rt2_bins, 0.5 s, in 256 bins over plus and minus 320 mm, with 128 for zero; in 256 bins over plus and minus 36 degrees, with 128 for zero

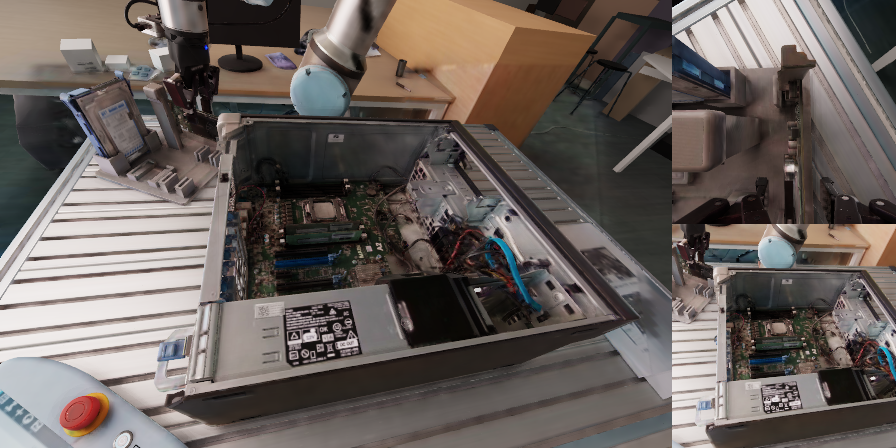R 60 -307 79, 3 -9 -100, -87 49 -7, 44. Camera 693 -158 410, -63 23 -75, 20 97 13

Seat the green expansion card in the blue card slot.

0 128 128 127 128 128 128 243
